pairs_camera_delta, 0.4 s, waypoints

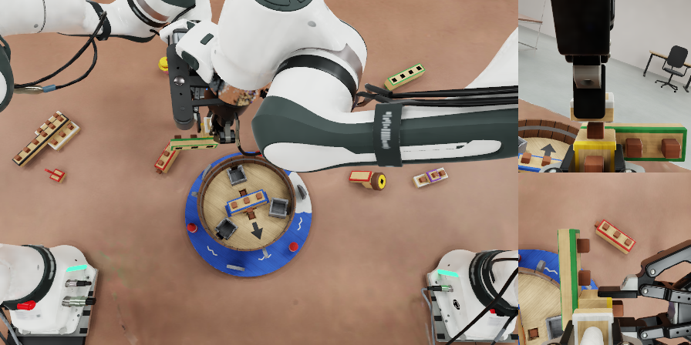R -90 -97 602, -32 23 92, -16 -97 18, 31. L -112 -99 649, 15 97 -17, -93 8 -35, 31. Camera 849, 0 -32 -95

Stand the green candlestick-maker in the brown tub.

R: position x=-2 y=+1 z=+3 rotation rx=+0.6 ry=-0.1 rz=+0.3 grip=-31 | L: position x=+0 y=+1 z=+0 rotation rx=+0.0 ry=-0.7 rz=-0.1 grip=-31
